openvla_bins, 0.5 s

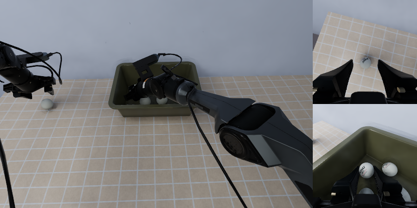R -73 -51 716, -43 1 90, 80 -45 39, 39. L -402 -38 669, -9 34 94, 97 -20 17, 65. Camera 519, -2 -69 -72

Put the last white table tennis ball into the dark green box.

138 118 99 128 128 128 167 130 152 147 128 128 128 135
